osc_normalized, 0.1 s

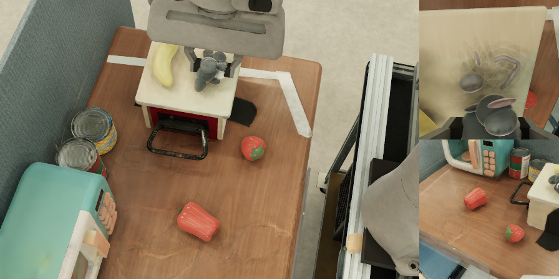R 339 -129 131, -2 43 -90, -100 -3 0, 38. Camera 241 316 796, 10 -43 -89, -97 -22 0

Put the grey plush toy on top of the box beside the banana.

[0.000, 0.000, 0.000, 0.000, 0.000, 0.000, 0.13]
